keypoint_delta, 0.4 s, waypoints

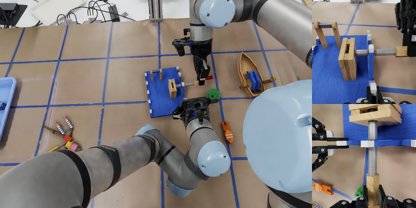R 145 629 380, 9 86 -50, -11 51 85, 18. L 83 652 296, -11 61 78, 99 0 14, 10. Camera 698, -5 91 41, 100 5 0

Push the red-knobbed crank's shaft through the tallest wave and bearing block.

R490501498497509515501491485 L499501500492499499511500502
